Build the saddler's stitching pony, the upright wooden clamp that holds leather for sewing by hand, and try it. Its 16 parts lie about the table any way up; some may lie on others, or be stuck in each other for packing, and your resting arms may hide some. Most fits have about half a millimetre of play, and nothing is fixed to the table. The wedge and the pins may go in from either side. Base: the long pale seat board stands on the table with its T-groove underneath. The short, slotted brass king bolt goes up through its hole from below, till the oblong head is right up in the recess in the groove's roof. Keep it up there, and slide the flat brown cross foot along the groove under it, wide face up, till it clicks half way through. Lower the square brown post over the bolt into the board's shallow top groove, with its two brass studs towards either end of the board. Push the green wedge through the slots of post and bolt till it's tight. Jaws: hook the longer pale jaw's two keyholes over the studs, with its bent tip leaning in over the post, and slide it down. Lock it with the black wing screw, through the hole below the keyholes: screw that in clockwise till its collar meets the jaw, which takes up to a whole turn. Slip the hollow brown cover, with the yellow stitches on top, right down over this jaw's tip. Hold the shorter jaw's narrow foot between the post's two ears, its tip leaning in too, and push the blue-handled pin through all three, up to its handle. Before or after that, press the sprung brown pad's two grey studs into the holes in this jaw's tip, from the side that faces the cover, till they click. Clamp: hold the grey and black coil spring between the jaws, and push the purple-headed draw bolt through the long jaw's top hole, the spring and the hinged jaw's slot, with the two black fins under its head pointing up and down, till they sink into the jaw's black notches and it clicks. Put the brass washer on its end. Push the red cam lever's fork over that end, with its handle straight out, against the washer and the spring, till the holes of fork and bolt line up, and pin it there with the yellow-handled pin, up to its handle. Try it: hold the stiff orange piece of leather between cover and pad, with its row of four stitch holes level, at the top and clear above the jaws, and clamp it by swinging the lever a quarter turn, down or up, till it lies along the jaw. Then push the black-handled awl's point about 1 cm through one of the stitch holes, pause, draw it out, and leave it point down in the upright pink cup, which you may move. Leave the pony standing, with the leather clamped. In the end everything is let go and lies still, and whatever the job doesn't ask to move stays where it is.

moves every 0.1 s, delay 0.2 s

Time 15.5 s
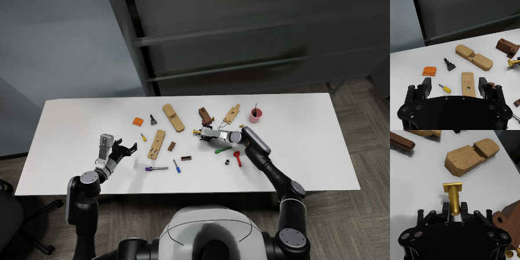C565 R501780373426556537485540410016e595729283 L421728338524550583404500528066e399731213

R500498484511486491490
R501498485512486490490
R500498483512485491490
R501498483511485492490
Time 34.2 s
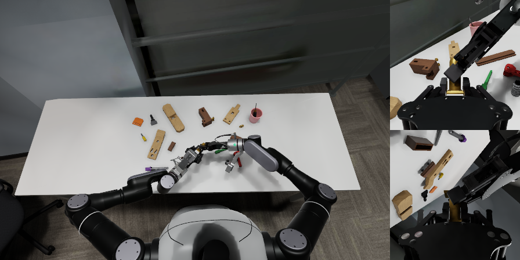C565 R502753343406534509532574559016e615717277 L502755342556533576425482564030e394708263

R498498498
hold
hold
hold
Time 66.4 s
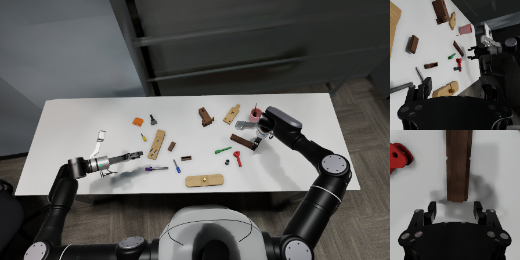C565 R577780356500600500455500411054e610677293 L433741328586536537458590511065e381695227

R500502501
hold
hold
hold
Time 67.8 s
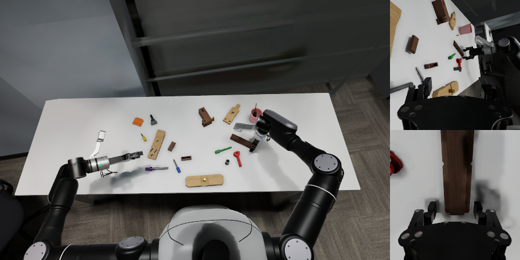C565 R576788357500600500453500412054e608683295 L433741328586536537458590511065e381695227

R499505500
R500502500500500500460
R500500500500500500460
R500500501500500500460
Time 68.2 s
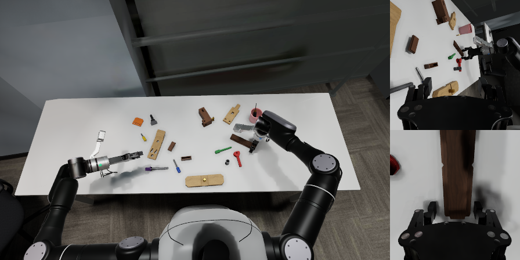C565 R576790356500600500453500412040e607684295 L433741328586536537458590511065e381695227

R500500501500500500463
R500500500500500500463
R500500499500500500463
hold
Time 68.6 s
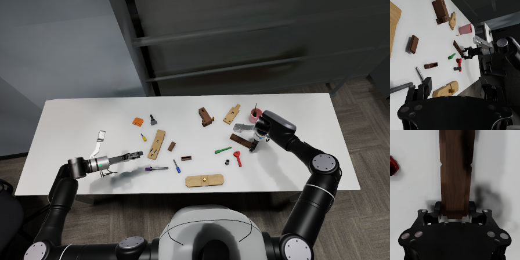C565 R576790357500600500453500412038e607684295 L433741328586536537458590511065e381695227

hold
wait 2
R500485500 L509503497506502501500
R498470500 L517506494512504503500
R498470501 L517508491510505504500
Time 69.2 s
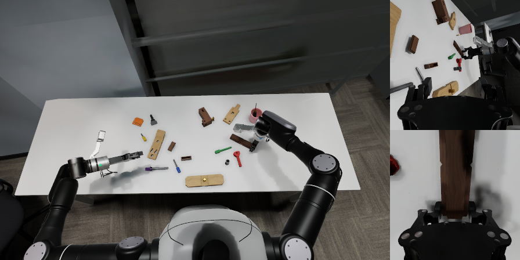C565 R576788356500600499453499412038e608682295 L434740328586535538457589515065e381694227

R495472500500492500490 L521511490511505504500
R493470498499485500490 L527513489515505505500
R490469501500483500490 L532517485514506505465
R489472501501484500490 L532518484513506505465
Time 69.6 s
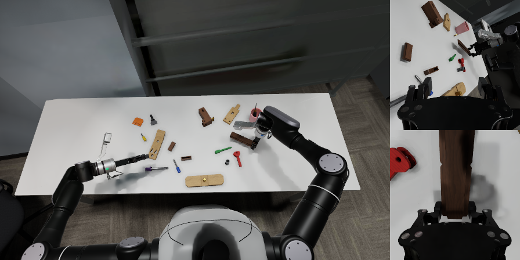C565 R573774356499600499465499406038e609675294 L445745325586533539452579538060e381692226

R491479499501488499490 L527515487510504503476
R490482499500489499490 L527515487509504503494
R488482499500487500490 L530516488510504504500
R487481500500487500490 L533516486510504503500
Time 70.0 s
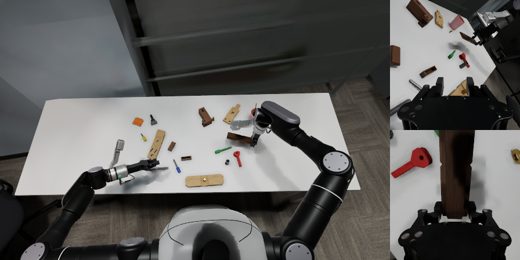C565 R570767356500600499480499402038e608669293 L454750321586532540450569552032e381693225

R487483499500487500490 L533516486510504502500
R485485499500487500490 L533518486510504503500
R485485498500487499490 L533518486511504503500
R491490499500492499490 L522510490506503501500
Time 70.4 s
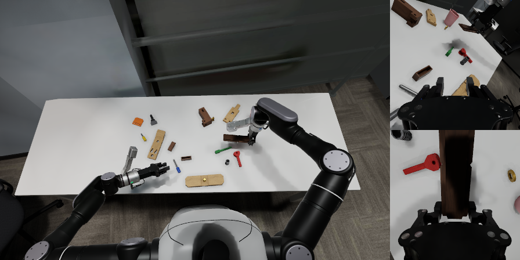C565 R563759355499600500501500400038e606664294 L468757317586531541449555566032e381697226

R490492499500492500490 L522510490506503501500
R486491499500488500490 L526514490510503503500
R482488499500486500490e488487503 L533516486510504503500
R480489499500486500490e486487503 L533515487511504503500
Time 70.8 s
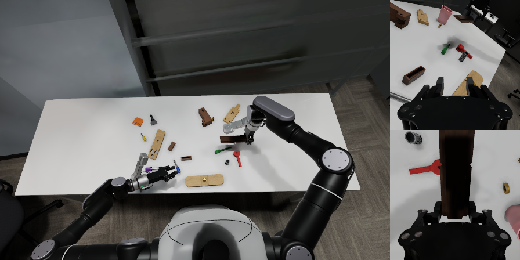C565 R558756355499600500516500401038e603661294 L477762313586530541450543575032e383704226

R481490499500486499490 L534514487513504503500
R484492498500488499490 L529513488510503503500
R479493499500486500490 L530512488511504504500
R473494499500482500490 L532513488515505505500
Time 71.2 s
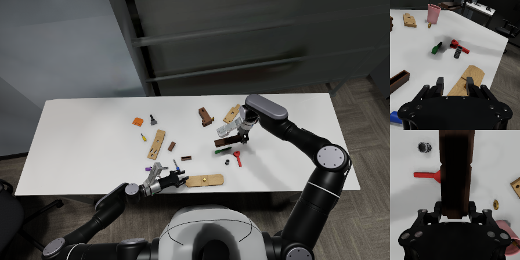C565 R552752354500600499531500405038e598658296 L488768310586529541451529582032e385712227

R469496499500480500490 L532511488517505504500
R469498498500481500490 L528510489517504505500
R469502498500481500490e476495507 L524514496510502503500
R469504498500480500490e474495507 L523516501503502501500
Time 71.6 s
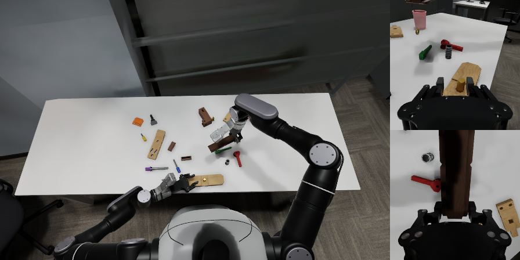C565 R540751353499600499555500417038e591657298 L499772306586527543455503589032e389720228

R472508499501481499490 L513511503
R473510499501481499490 L505502501e505508498
R472514497500481500490 Le502504496
R471515498500481500490
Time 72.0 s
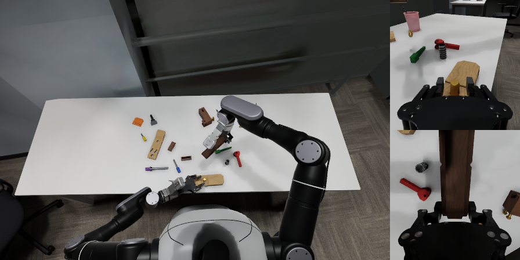C565 R528753352500600500576500435038e582657301 L505776307587526542457500590032e393726229

R473519498500481500490
R474521498500481500490
R477525498500481500490
R478527498500481500490
